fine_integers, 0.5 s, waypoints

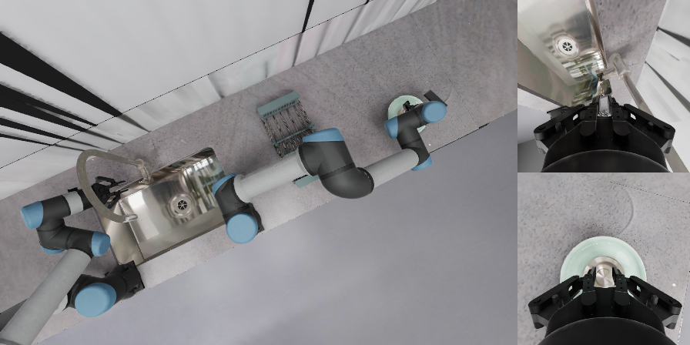R 121 -1211 269, 14 -37 -92, -94 -33 0, 33. L 349 58 416, 6 -68 -73, 95 -18 25, 17. Camera 83 -416 1422, 8 -3 -100, -43 -90 -1
12099,-121105,26938,23449,-16579,4846,3337,34948,5850,41622,19633,14740,-5123,1697

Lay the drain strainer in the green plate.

12338,-120942,26752,23501,-16542,4836,33,34960,5829,41648,19638,14721,-5129,1687
